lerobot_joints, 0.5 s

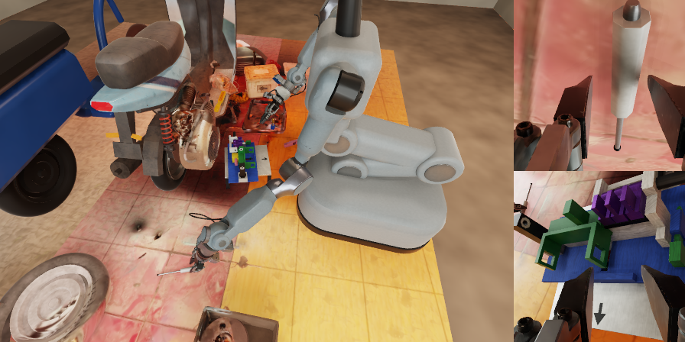R joints -22 7 -72 112 84 11 -16, 303 -175 257, 44 71 -56, 48 -71 -52, 33. L joints 49 -83 -81 -57 -147 -35 -29, 436 564 17, 46 19 -87, -40 91 -1, 36. Camera 63 880 1126, 16 -63 -76, -97 -25 0
{"right_j1.pos": -22.0, "right_j2.pos": 7.4, "right_j3.pos": -71.9, "right_j4.pos": 111.8, "right_j5.pos": 84.3, "right_j6.pos": 10.9, "right_j7.pos": -15.9, "right_grip.pos": 32, "left_j1.pos": 48.6, "left_j2.pos": -83.3, "left_j3.pos": -81.4, "left_j4.pos": -57.4, "left_j5.pos": -146.7, "left_j6.pos": -34.8, "left_j7.pos": -29.5, "left_grip.pos": 36}

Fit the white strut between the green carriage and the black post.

{"right_j1.pos": -22.0, "right_j2.pos": 7.4, "right_j3.pos": -71.9, "right_j4.pos": 111.8, "right_j5.pos": 84.3, "right_j6.pos": 10.9, "right_j7.pos": -15.9, "right_grip.pos": 33, "left_j1.pos": 47.7, "left_j2.pos": -83.0, "left_j3.pos": -82.4, "left_j4.pos": -55.9, "left_j5.pos": -145.5, "left_j6.pos": -33.8, "left_j7.pos": -29.4, "left_grip.pos": 36}
